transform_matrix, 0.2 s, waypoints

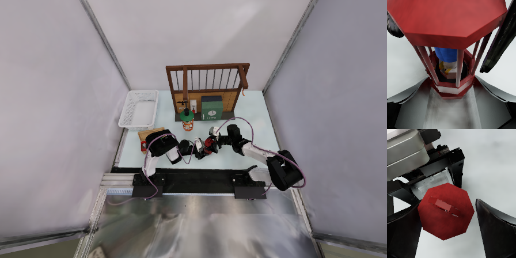R 213 -64 106, 18 91 -38, 98 -20 -1, 72. L 201 -56 26, 26 -94 -22, -96 -26 0, 63. Camera -180 7 961, 50 2 -86, 1 -100 -2
right matrix: 0.082 0.980 0.181 0.213 0.371 -0.199 0.907 -0.064 0.925 -0.007 -0.380 0.106; gripper: 0.072
left matrix: 0.055 -0.965 0.258 0.201 -0.214 -0.264 -0.941 -0.056 0.975 -0.003 -0.221 0.026; gripper: 0.063

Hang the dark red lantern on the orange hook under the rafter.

right matrix: -0.043 0.993 -0.111 0.201 0.361 0.119 0.925 -0.060 0.932 0.000 -0.364 0.112; gripper: 0.073
left matrix: 0.060 -0.964 0.258 0.200 -0.225 -0.265 -0.938 -0.055 0.972 -0.002 -0.233 0.024; gripper: 0.022
